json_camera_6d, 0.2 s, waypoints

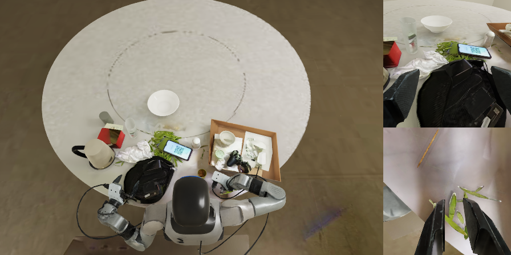R 157 302 1088, -25 36 90, 45 -78 43, 19. L -284 239 967, 34 -68 65, 94 28 -20, 82. Camera 1140, 0 -48 -88
{"right": {"position": [0.157, 0.302, 1.088], "rotation": [-0.857, -0.515, -0.035, 0.451, -0.780, 0.433], "gripper": 0.019}, "left": {"position": [-0.284, 0.239, 0.967], "rotation": [0.048, -0.675, -0.736, 0.938, 0.285, -0.200], "gripper": 0.082}}

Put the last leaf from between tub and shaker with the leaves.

{"right": {"position": [0.128, 0.288, 1.062], "rotation": [-0.957, -0.262, -0.124, 0.160, -0.835, 0.526], "gripper": 0.024}, "left": {"position": [-0.285, 0.238, 0.967], "rotation": [0.049, -0.674, -0.737, 0.938, 0.285, -0.198], "gripper": 0.082}}
